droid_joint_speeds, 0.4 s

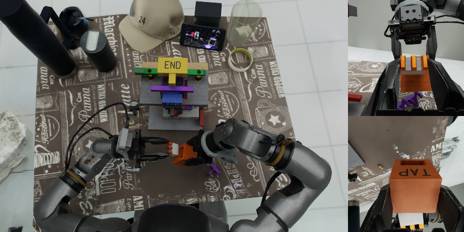R joints -87 -64 54 -23 -96 -69 -38, 198 -19 167, -15 58 -80, -96 9 25, 44. L joints -25 70 -37 -18 -78 -8 -57, 210 37 193, 0 -99 16, -99 2 15, 29. Camera 103 1 873, 27 2 -96, 1 -100 -2

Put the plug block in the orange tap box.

[-0.01, -0.01, 0.01, 0.00, 0.01, 0.01, 0.00, 1.00, 0.09, -0.22, 0.06, 0.08, -0.07, 0.10, -0.10, 1.00]
